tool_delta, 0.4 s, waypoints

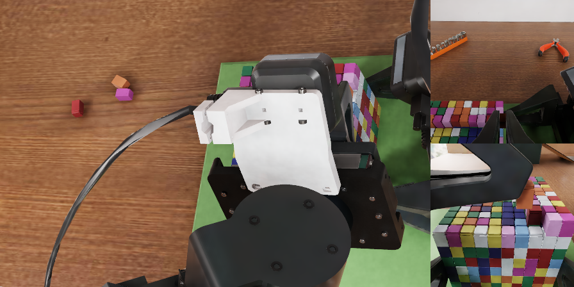R -151 670 336, -98 14 17, 17 0 99, 81. L -156 602 336, 18 29 94, 98 -2 -19, 6. Camera 698, -33 83 44, 93 37 0

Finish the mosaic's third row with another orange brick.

R501500500501500501498 L492499504500498502497
